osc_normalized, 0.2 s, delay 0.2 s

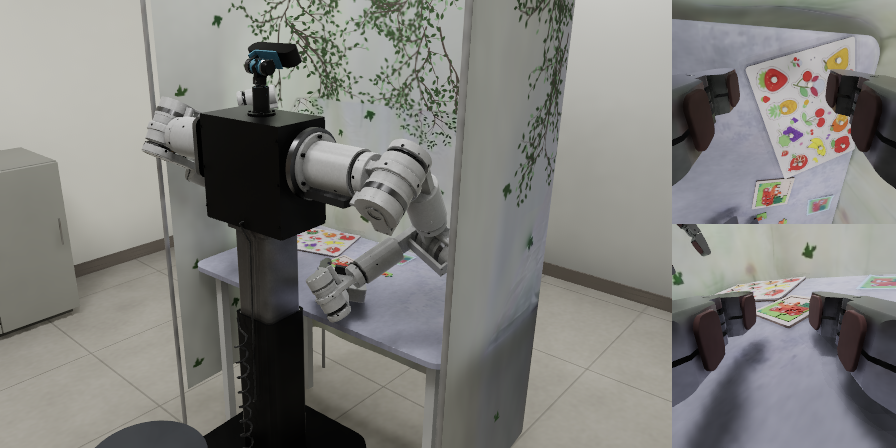R 368 47 38, 77 62 -14, 59 -78 -21, 68. L 442 434 117, 26 0 -97, 96 -3 26, 102. Camera -1083 -1141 869, 72 60 -34, 64 -77 0

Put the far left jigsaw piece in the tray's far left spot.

[0.004, -0.009, -0.004, 0.008, 0.010, -0.002, -0.34, 0.000, 0.000, 0.000, 0.000, 0.000, 0.000, -1.00]
